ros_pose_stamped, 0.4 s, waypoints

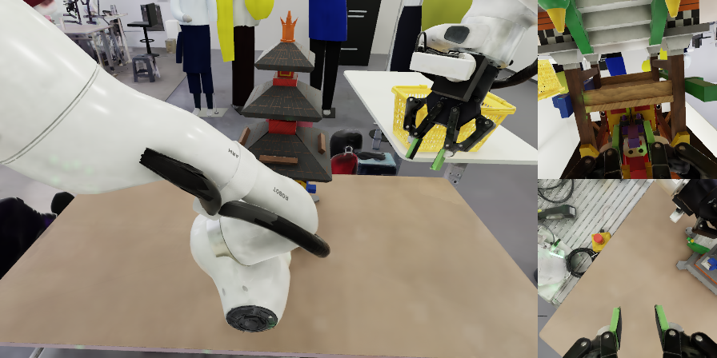R 353 -248 315, -25 28 -93, 75 66 0, 42. L 448 3 156, 99 -10 -14, 10 100 -1, 29. Camera -101 18 577, 82 1 -57, 3 -100 2
right_pose: {position: {x: 0.3527, y: -0.2483, z: 0.3151}, orientation: {x: -0.406, y: -0.894, z: -0.078, w: 0.176}}
right_gripper: {position: 0.0419}
left_pose: {position: {x: 0.4480, y: 0.0035, z: 0.1559}, orientation: {x: 0.033, y: 0.753, z: -0.036, w: 0.656}}
left_gripper: {position: 0.0285}

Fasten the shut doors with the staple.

right_pose: {position: {x: 0.3529, y: -0.2492, z: 0.3142}, orientation: {x: -0.405, y: -0.894, z: -0.077, w: 0.177}}
right_gripper: {position: 0.0417}
left_pose: {position: {x: 0.4479, y: 0.0036, z: 0.1568}, orientation: {x: 0.035, y: 0.754, z: -0.038, w: 0.655}}
left_gripper: {position: 0.0284}
